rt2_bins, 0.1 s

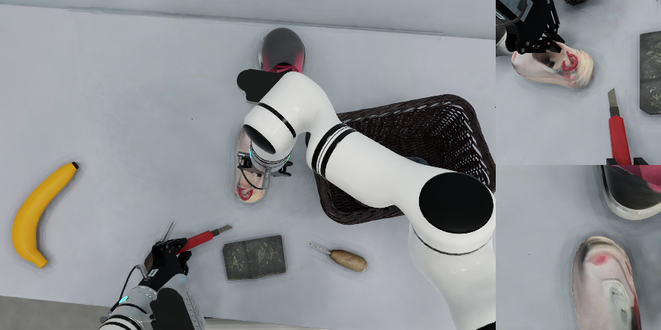R 375 -4 52, 5 5 -100, -13 -99 -6, 5. L 232 131 66, 60 -22 -77, -80 -28 -54, 19. Camera 169 -3 879, 26 3 -97, 3 -100 -3

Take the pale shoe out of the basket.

0 128 128 127 128 128 128 255 128 128 128 128 128 128 255
